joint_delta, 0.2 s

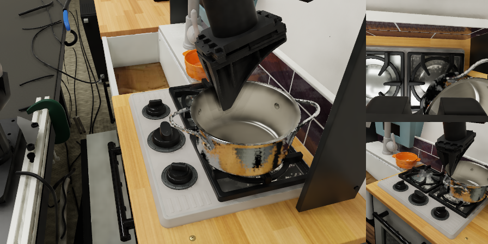R joints -13 101 86 -55 2 -16, 353 -100 99, 32 -11 -94, 3 -99 13, 7. Camera 210 -445 343, 19 77 -61, 97 -24 0

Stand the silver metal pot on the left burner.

R575502499497527573493
